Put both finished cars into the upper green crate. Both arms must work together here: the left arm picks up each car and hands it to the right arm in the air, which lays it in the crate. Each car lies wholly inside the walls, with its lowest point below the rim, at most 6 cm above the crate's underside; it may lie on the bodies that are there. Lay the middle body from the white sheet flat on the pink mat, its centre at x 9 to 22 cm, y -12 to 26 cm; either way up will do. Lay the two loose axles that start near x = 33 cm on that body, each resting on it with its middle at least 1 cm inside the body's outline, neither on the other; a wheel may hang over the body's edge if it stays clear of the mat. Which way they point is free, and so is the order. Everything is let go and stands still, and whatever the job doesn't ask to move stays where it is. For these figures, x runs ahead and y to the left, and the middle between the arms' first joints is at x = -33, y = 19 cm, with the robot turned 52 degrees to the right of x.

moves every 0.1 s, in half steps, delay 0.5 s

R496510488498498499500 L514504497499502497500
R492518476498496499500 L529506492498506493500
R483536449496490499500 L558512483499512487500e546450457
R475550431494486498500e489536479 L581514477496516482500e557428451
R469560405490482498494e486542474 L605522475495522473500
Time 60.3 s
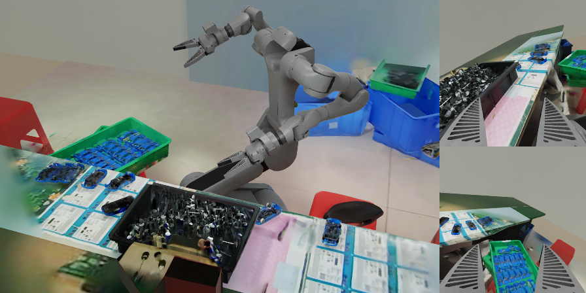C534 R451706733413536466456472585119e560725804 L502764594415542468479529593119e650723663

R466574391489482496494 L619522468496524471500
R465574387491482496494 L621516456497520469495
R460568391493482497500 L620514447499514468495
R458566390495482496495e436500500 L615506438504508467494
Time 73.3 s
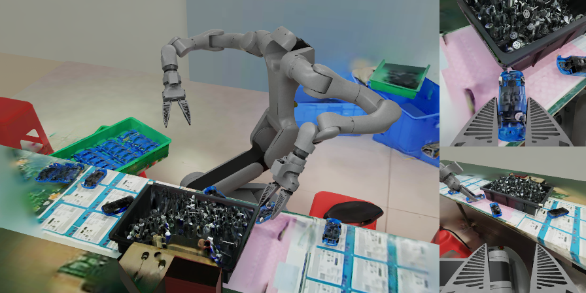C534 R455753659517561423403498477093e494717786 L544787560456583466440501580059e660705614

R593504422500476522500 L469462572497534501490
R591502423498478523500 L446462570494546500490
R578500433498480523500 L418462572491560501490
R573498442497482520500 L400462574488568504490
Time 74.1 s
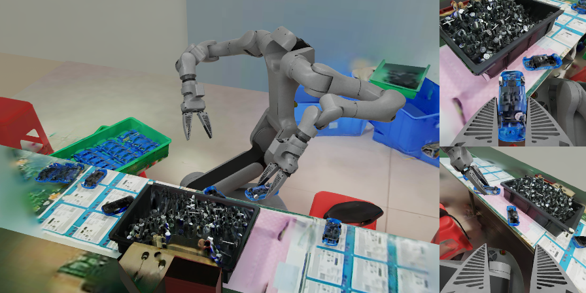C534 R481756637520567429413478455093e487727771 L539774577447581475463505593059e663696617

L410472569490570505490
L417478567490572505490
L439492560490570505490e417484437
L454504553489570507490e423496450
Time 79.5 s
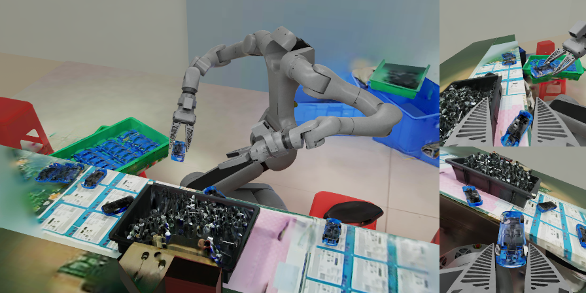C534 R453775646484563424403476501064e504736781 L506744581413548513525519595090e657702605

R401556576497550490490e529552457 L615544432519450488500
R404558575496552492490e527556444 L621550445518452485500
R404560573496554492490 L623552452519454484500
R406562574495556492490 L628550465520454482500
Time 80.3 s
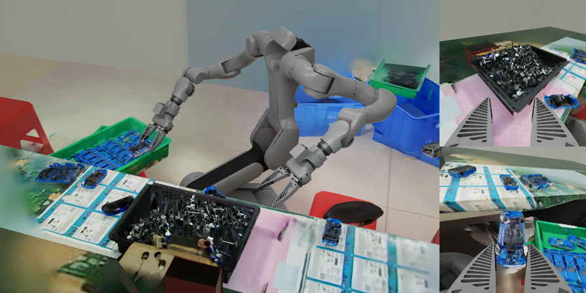C534 R410795677445564447424486563064e517749774 L545758547428559464451493587086e664704640

R408562568491566496490 L639534516519458473500
R414562564488566498490 L626526522516464474500e508430514
R414560564490566498490 L613518523515470478500
R427554552490556498490 L580510519510480485500
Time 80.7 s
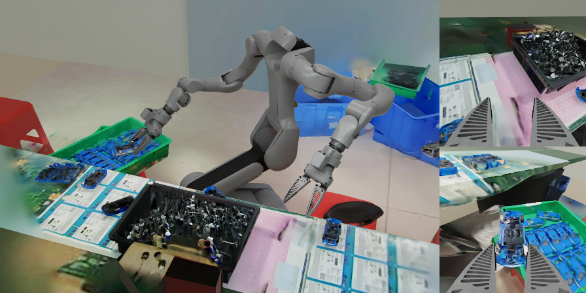C534 R392808693431566472455491589064e519758756 L571766541450572452425491565086e663701648

R435542542492550499490 L556506515506486489500e500490506
R455526530494534500490 L527504508504492495500e499516504
R467510513495522502490 L507502503
R482500508497510501490
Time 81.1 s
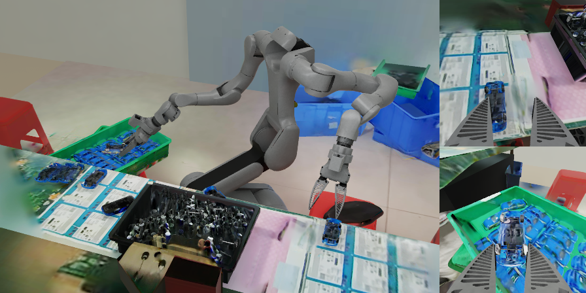C534 R374822710426567503500495600064e514758734 L595772544476584451409499542086e664692651

R490496503
R494496504
R499500504
R499500504
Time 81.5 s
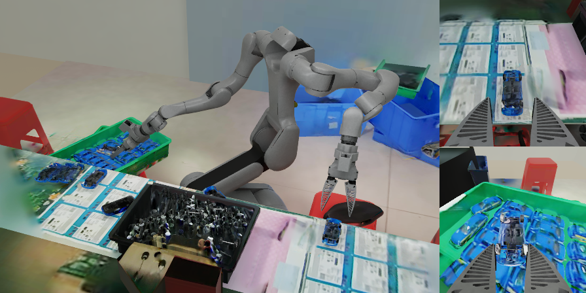C534 R364831718431569522529500596063e503750718 L605773546486587452406503533086e664688652

R499500504
hold
hold
hold
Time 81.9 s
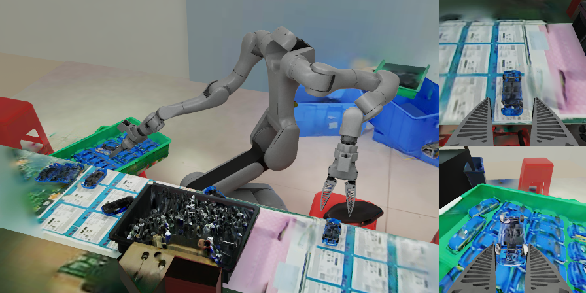C534 R363831718431568523532500595063e500747716 L605773546486587452406503533086e664689652

hold
R500510500 L497524486
R500522500 L493550472498498499500
R497528501 L492556465
R496530499 L487550465
R498524495 L489540472
R498516493 L491532478e501514475
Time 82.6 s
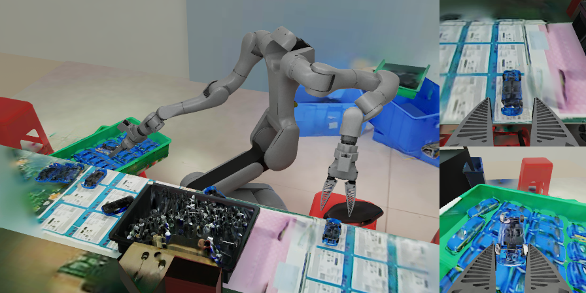C534 R363832719431569523532500595063e500747716 L604774546486587453406503533086e664690651

R496508494 L497520486e502498484
R496504494 L502508490
R496498494501500503514 L502504494500498500493
R498496493501500503509 L501502496500498500493
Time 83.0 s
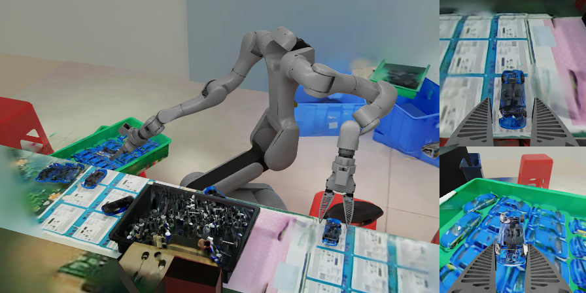C534 R363838720432569523533500595063e498745715 L603784540487587452405503532086e664699645

R498496493502498501524 L501500498500500500486
R500498496502498501518 L500500500500500500486
R501498498500498500510 L500498500500500500486
L502494501500500500486
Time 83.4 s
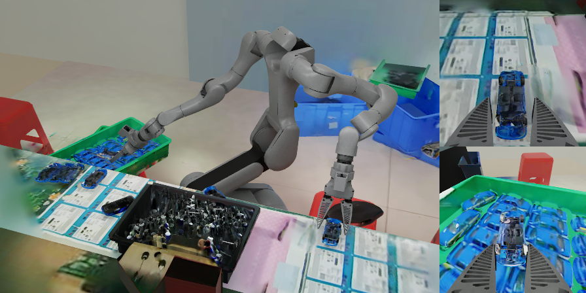C534 R363840720431569524533500594065e496743714 L602788538486587452405503533084e664701642

R506506502 L500496500500500500486
R504506500 L501498498498500499486
R503504499 L501498498498500499493
L501498498500500500493
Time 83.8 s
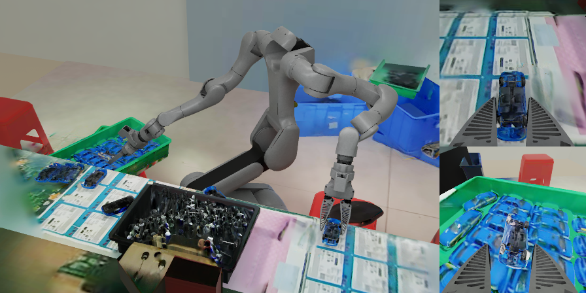C534 R362839719431568523532501595088e496743714 L602788537486587452405503532063e664701642

L501498498500500500493
hold
hold
hold
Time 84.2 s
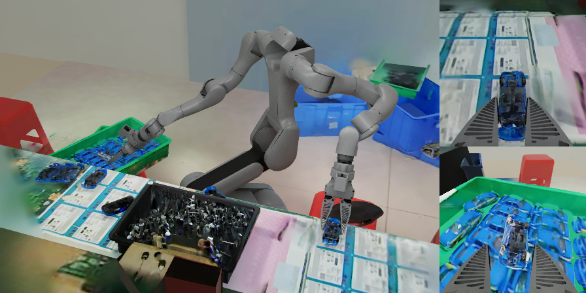C534 R362840719431568523532500595089e496744714 L602788537486587452405503532058e664701642

R503490499 L502490501
R507482498 L501480503
R517466500 L496462505
R524452498 L491446507497504501490
R538440484503490499500 L467438507495514502490
R551438472503480499500 L442438512495522507490
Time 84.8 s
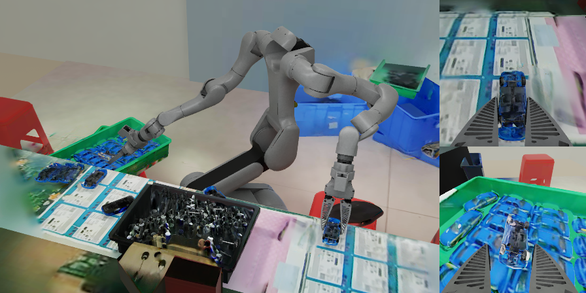C534 R362839718431568523532501595089e497744714 L602787537486587452405503532058e665700642

R573444455503464499500 L409444515492534510490
R585450438503452499500 L385450517489542513490e498524493
R597456429504442500500e570540582 L372452523486544514490
R600456426504436500500e555526593 L371452531487546512490
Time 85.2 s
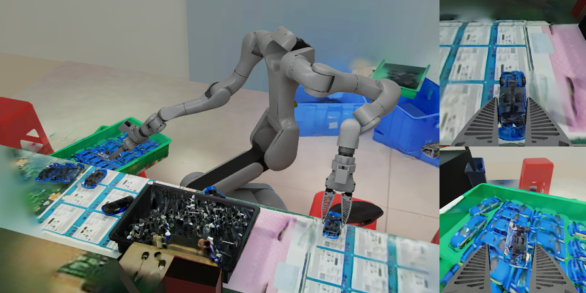C534 R365830716430568522530501595089e504750718 L601778537485586451406503534058e665695642

R605458426504436500500 L371454542489548513490e502502471
R601456429506438500500 L372454546489548511490e504486465
R601454429506438502500 L378458557488548508490
R599450430504440501500e484470618 L380460564488550508490
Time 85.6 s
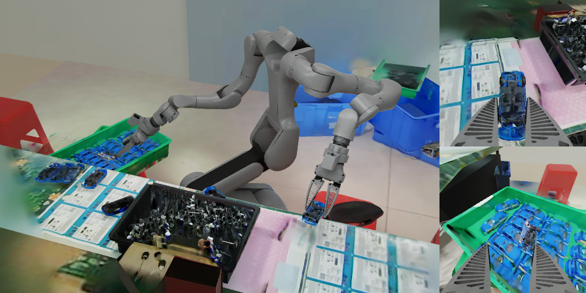C534 R378817704426568502503500600089e517759729 L582766540466580451417498555058e665694642

R600450433503442503500e474456614 L379462572488552508490e497496439
R593446439504444506500 L380466577487552506490e494488425
R595446435502444505500 L386478588488556504490
R595444433502446507500 L391484592489560502490
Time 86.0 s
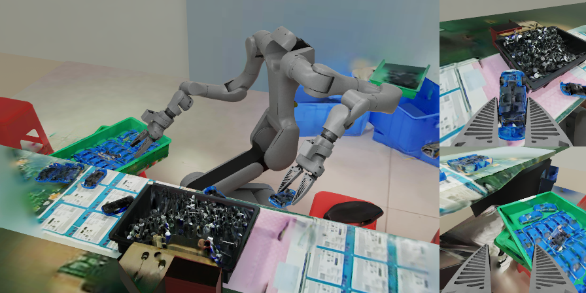C534 R398807686433567470459499591089e523761748 L556757549445573460440497580058e665696636

R592436432501448509504 L397490598487564501490
R592434432501448509504e450442543 L403498598484566498490
R587432434500450511500e446446529 L419512598483568494490
R585430433500452513500 L430526596482572491490e420474372
